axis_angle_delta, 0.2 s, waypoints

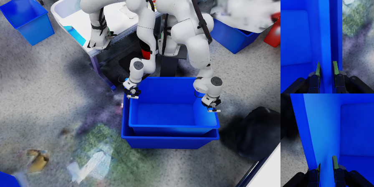R -424 -641 522, 2 -17 -99, -12 98 -17, 22. L -432 -28 532, -19 18 -97, -12 97 20, 22. Camera -1141 -247 1802, 51 10 -86, 15 -99 -3

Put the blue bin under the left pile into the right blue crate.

right position: 0.7 0.8 0.5; rotation: -0.83 0.55 0.13 1.6; gripper: 0.0
left position: 0.4 0.9 -0.3; rotation: 0.20 -0.94 0.28 1.7; gripper: 0.0
